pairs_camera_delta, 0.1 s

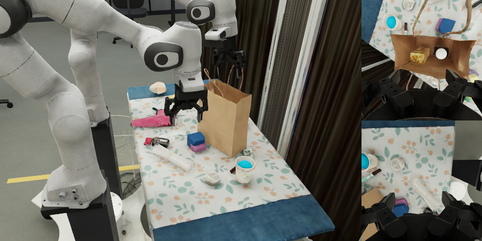R 18 4 1016, 0 84 55, -97 13 -20, 85. L 194 -182 1179, 15 89 43, -70 -21 68, 85. Camera 818, 0 -84 -55

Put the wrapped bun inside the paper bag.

R: position x=+0 y=+0 z=+0 rotation rx=-0.1 ry=+0.0 rz=+0.1 grip=+1 | L: position x=-35 y=-13 z=+42 rotation rx=+0.4 ry=-5.7 rz=-4.8 grip=+1
